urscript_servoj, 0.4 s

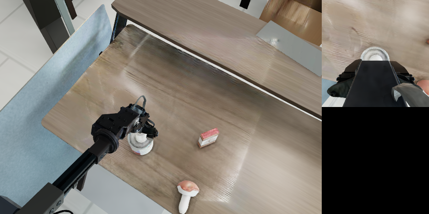R joints 5 0 27 1 53 -14, 303 28 99, 18 5 -98, 31 -95 1, 47. Camera 125 -160 765, 36 25 -90, 57 -82 0
servoj([0.0817, 0.0042, 0.4642, 0.0227, 0.9279, -0.2519])
rq_move(14)

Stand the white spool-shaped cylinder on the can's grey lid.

servoj([0.0820, -0.0234, 0.4365, 0.0214, 0.9854, -0.2503])
rq_move(0)
